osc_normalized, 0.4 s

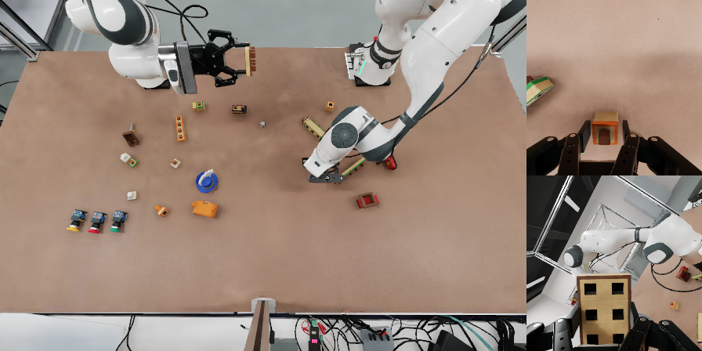R 310 -27 425, -5 100 -3, 52 0 -86, 64. L 470 220 23, -13 -3 -99, 1 -100 3, 45. Camera 826 28 928, -33 -2 -94, 0 100 -2

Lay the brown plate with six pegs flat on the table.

[0.028, 0.067, 0.002, -0.010, 0.013, 0.032, 0.48, 0.036, 0.006, 0.256, -0.016, -0.004, -0.003, -0.11]
